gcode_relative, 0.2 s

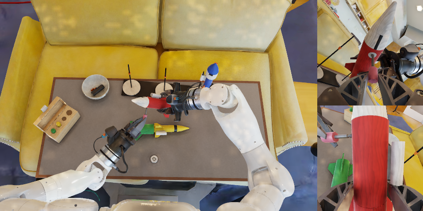R 473 1 384, 15 75 -65, 96 6 29, 42. L 396 63 401, 75 -63 18, -52 -41 75, 12. Camera -14 3 1459, 41 0 -91, 5 -100 2

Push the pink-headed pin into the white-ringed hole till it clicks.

T1 G91 G1 X-0.1 Y0.1 Z0.0 A0.0 B0.0 C0.0 S0.0
T2 G91 G1 X3.9 Y-0.9 Z2.3 A0.0 B0.0 C0.0 S0.0
